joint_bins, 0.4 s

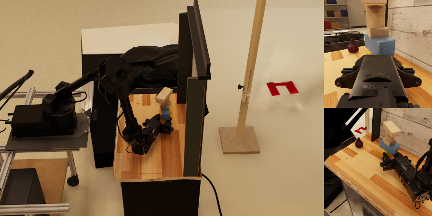R joints -29 49 29 -89 -85 12, 324 7 31, 52 85 -8, 85 -52 0, 30. Camera 248 -1024 966, 5 76 -65, 100 -7 0

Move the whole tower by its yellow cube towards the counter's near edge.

128 128 128 128 128 128 95
